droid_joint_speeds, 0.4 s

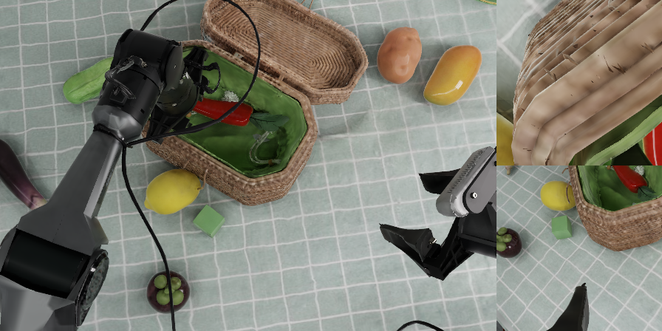R joints -9 53 -52 43 71 -49, 208 -183 264, 43 59 -69, 65 -73 -22, 79. L joints -25 128 -115 -4 72 -80, 432 67 80, 9 -12 -99, 81 -57 15, 36. Camera 95 19 936, 27 -3 -96, -13 -99 0

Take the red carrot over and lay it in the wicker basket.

[0.00, 0.00, 0.00, 0.00, 0.00, 0.00, 0.20, 0.00, -0.51, 0.23, 0.00, -0.08, 0.01, 0.23]
